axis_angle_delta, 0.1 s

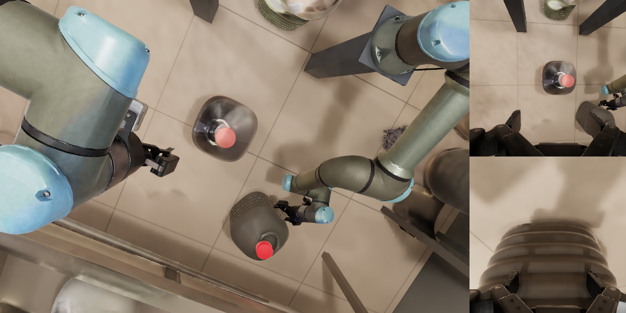R -747 -450 153, -50 27 -83, -46 -89 -1, 88. L -461 170 988, 0 -12 -99, 0 -99 12, 87. Camera -314 85 1531, -18 -14 -97, 43 -90 5

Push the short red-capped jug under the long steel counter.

right position: -1.4 0.6 1.2; rotation: -0.03 0.92 -0.40 1.3
left position: 0.0 0.0 0.0; rotation: 0.56 -0.77 0.31 0.1; gripper: 8.7
